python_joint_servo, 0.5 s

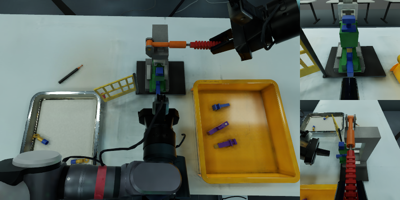R joints 79 -147 -71 -80 6 -50 -21, 402 -156 244, -1 77 -64, 100 1 0, 16. L joints -38 13 -82 -87 -55 87 -12, 288 -15 93, 93 1 -37, 1 -100 0, 0. Camera 139 14 612, 29 0 -96, 1 -100 1
right.servo_j([1.379, -2.566, -1.244, -1.391, 0.105, -0.868, -0.366])
right.gripper.move(0.016)
left.servo_j([-0.655, 0.227, -1.431, -1.515, -0.963, 1.526, -0.209])
left.gripper.move(0.000)

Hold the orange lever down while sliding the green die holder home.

right.servo_j([1.463, -2.597, -1.287, -1.328, 0.048, -0.908, -0.445])
right.gripper.move(0.000)
